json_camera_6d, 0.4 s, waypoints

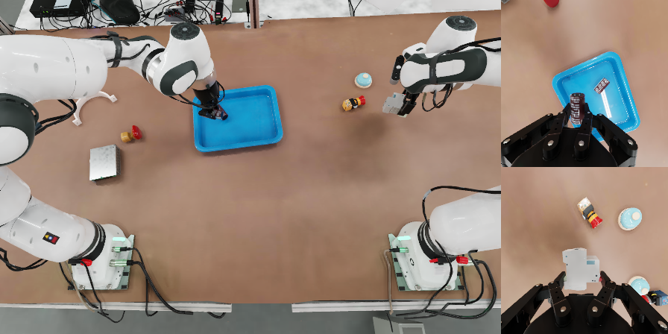R 539 -220 1061, 6 38 92, 34 -88 34, 77. L -127 -190 1038, 8 39 92, 28 -89 35, 32. Camera 1029, -6 -38 -92
{"right": {"position": [0.539, -0.220, 1.061], "rotation": [-0.938, -0.293, 0.182, 0.340, -0.875, 0.344], "gripper": 0.077}, "left": {"position": [-0.127, -0.190, 1.038], "rotation": [-0.955, -0.232, 0.185, 0.284, -0.892, 0.351], "gripper": 0.032}}

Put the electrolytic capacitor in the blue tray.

{"right": {"position": [0.539, -0.220, 1.060], "rotation": [-0.942, -0.287, 0.176, 0.332, -0.875, 0.351], "gripper": 0.037}, "left": {"position": [-0.065, -0.208, 1.074], "rotation": [-0.967, -0.207, 0.146, 0.247, -0.900, 0.360], "gripper": 0.000}}
